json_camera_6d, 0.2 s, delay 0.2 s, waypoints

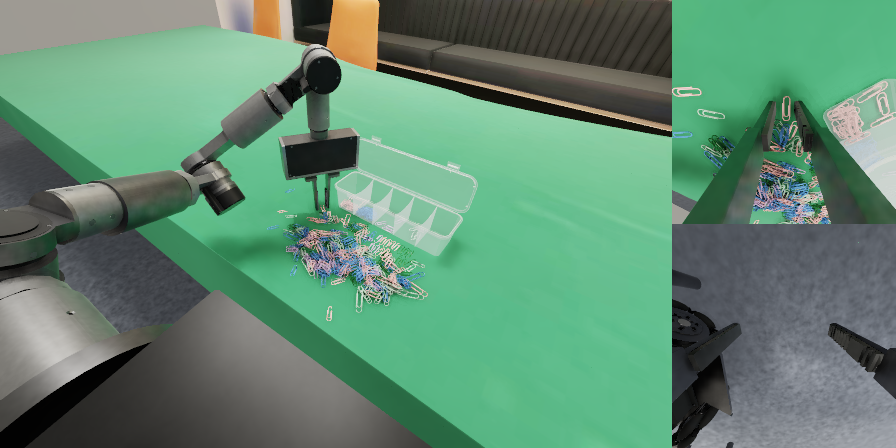R 366 832 488, 10 71 70, 84 31 -43, 92. L -34 -48 703, 0 75 66, 95 -20 23, 19. Base. Head 35 42. Camera 447, 0 -74 -67
{"right": {"position": [0.366, 0.832, 0.488], "rotation": [0.525, -0.636, 0.565, 0.845, 0.312, -0.434], "gripper": 0.092}, "left": {"position": [-0.034, -0.048, 0.703], "rotation": [-0.302, -0.631, 0.715, 0.953, -0.200, 0.226], "gripper": 0.019}, "base": [0.000, 0.000, 0.000], "head": [0.610, 0.731]}

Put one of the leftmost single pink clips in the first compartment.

{"right": {"position": [0.366, 0.831, 0.488], "rotation": [0.525, -0.637, 0.565, 0.845, 0.313, -0.433], "gripper": 0.092}, "left": {"position": [-0.035, -0.048, 0.704], "rotation": [-0.303, -0.632, 0.713, 0.953, -0.200, 0.227], "gripper": 0.004}, "base": [0.000, 0.000, 0.003], "head": [0.610, 0.731]}
